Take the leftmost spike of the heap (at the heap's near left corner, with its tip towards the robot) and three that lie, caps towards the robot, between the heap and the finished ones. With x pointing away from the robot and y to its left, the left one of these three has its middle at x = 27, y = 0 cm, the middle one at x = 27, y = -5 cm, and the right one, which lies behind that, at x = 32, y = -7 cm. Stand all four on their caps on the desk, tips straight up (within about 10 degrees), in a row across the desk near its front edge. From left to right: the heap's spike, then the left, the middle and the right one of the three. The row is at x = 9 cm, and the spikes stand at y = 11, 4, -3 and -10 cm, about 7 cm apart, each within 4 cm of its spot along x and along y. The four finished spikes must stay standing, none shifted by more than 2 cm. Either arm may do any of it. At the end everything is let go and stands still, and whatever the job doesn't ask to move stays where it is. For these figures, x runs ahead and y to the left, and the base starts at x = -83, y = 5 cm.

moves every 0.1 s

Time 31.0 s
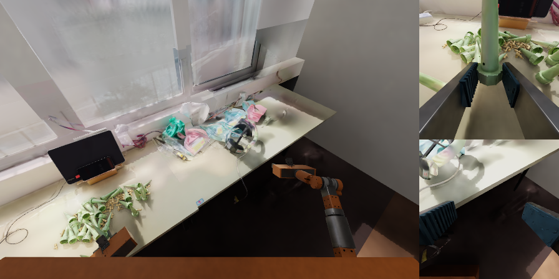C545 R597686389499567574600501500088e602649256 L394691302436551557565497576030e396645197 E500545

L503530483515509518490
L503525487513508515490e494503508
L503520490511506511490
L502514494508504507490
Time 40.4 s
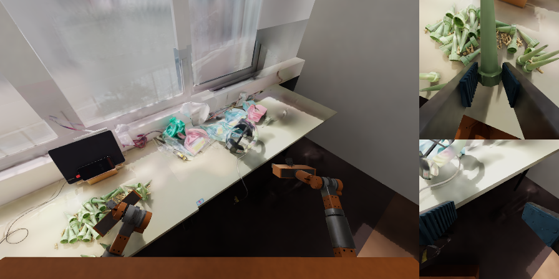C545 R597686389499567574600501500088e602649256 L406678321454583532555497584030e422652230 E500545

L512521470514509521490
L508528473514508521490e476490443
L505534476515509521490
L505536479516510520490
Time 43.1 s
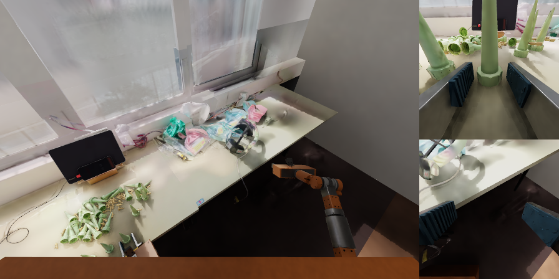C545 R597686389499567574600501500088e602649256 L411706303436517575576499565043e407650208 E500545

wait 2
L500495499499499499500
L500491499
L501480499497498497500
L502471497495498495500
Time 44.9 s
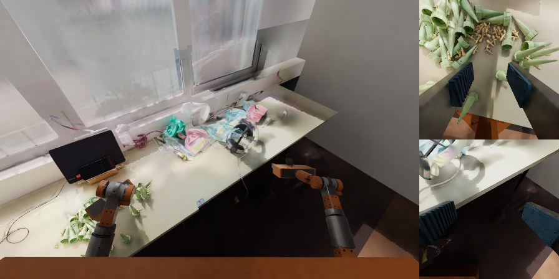C545 R597686389499567574600501500088e602649256 L402680331475594522566500575043e422650248 E500545

L483499543485509482500e479484580
L482499542483509483500e476476579
L487506537484508485500
L489513530485507487500
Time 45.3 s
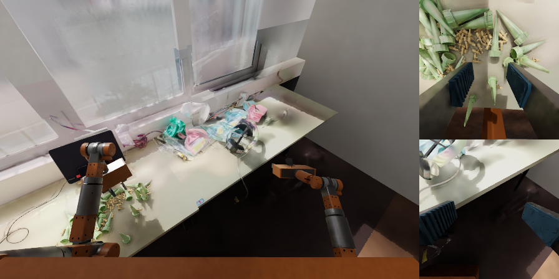C545 R597686389499567574600501500088e602649256 L397682347501600499577500564043e412642278 E500545

L493521520487505489500
L496524513490503492500
L499525505492502494500
L501525500494500496500
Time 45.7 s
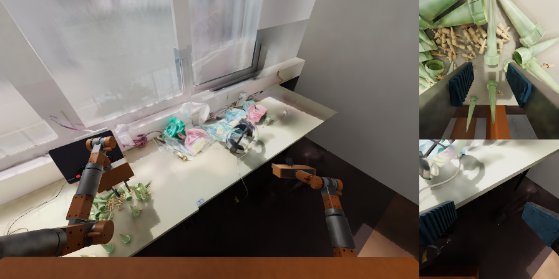C545 R597686389499567574600501500088e602649256 L396692350512598484579500561043e406635288 E500545

L502518499497500498500
L501511499498500499500
L500506499
hold
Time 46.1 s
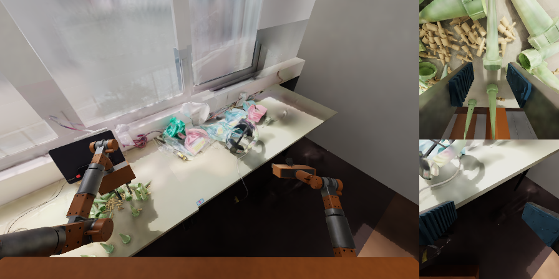C545 R597686389499567574600501500088e602649256 L396698350514597481579501561043e405635289 E500545

hold
hold
L501503500499500499494
L502506499499499499494
L503511498498498498500
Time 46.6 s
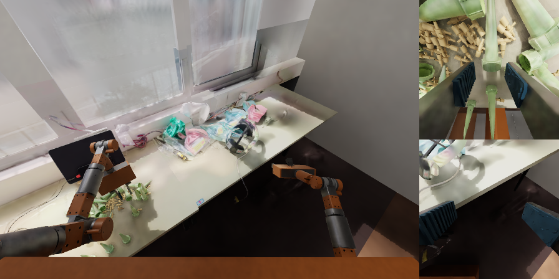C545 R597686389499567574600501500088e602649256 L397700350516597480579500561039e405634289 E500545

L504515497497497497500
L502513499497498498500
L500511500
L500507501
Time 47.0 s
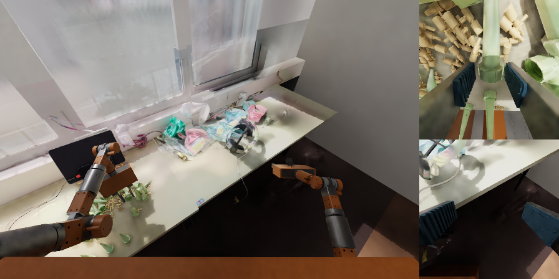C545 R597686389499567574600501500088e602649256 L398705349519596477577500563038e404633291 E500545

L500504501
L499502501500499500479
L499501500500499500479
L500500500500500500488
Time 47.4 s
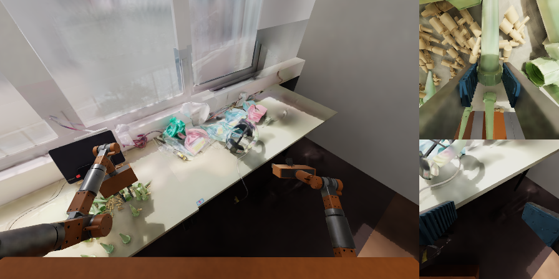C545 R597686389499567574600501500088e602649256 L398706349519595477577500564030e404633291 E500545

L500500500500500500488
L500500500500500500488
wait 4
L500497500
L500493500
L499482501502500502490
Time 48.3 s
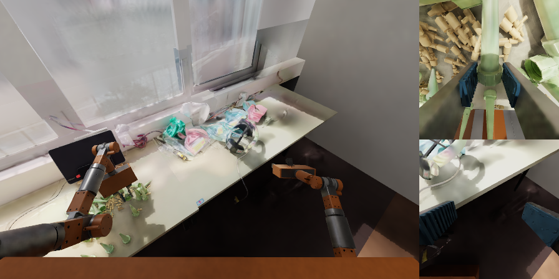C545 R597686389499567574600501500088e602649256 L397703349518596477577500564030e404633291 E500545

L498473502503500503490
L498463502505500504490
L498454501508499505490
L504457495512499508490
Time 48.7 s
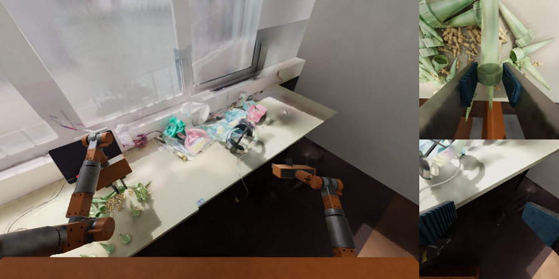C545 R597686389499567574600501500088e602649256 L395687351513598485576500565030e406634289 E500545

L509463488514499511490
L518475478517499514490
L525485470519499516490
L532495460519500516490
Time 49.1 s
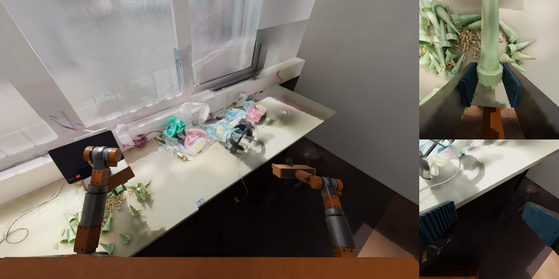C545 R597686389499567574600501500088e602649256 L403674341487598515575500567030e418646266 E500545

L535500456521499518490
L539503456521500518490
L537504456520501518490
L531515460519503518490
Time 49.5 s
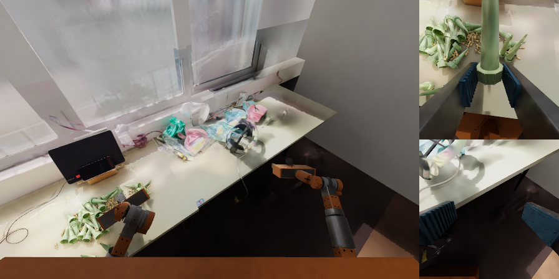C545 R597686389499567574600501500088e602649256 L416673326463583542573498568030e426652230 E500545

L526523466519504518490
L517533473520507518490
L512540482520509518490
L507545487520509517490e467497486
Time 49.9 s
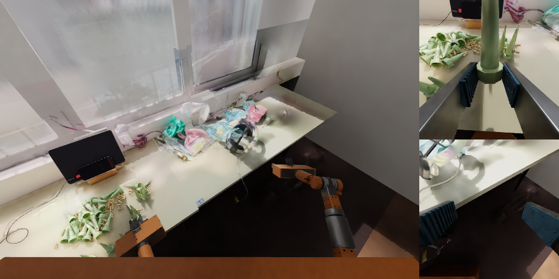C545 R597686389499567574600501500088e602649256 L425687315448547571580497560030e413649205 E500545

L505547491520510516490
L502540494517509513490
L502531498514507510490
L502521499510504507490
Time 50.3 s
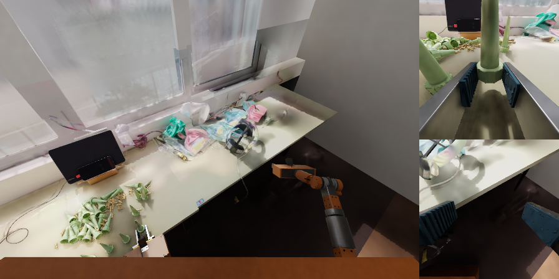C545 R597686389499567574600501500088e602649256 L426703312451519585587499550030e407650210 E500545

L501514499506503504490
L501506500503502501490
hold
hold
